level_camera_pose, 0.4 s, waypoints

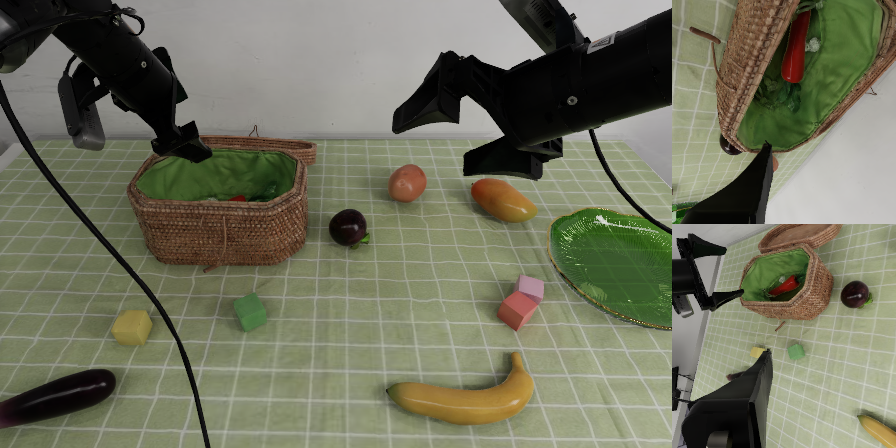R 104 206 342, -62 64 46, 77 59 22, 99. L -192 275 491, 23 85 47, -41 -35 84, 98. Camera 506, 1 68 74, 100 -1 0
R526552336438564546577559522099 L452569373523585547459465584098

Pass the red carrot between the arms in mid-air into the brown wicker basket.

L452567372523584548458464584099
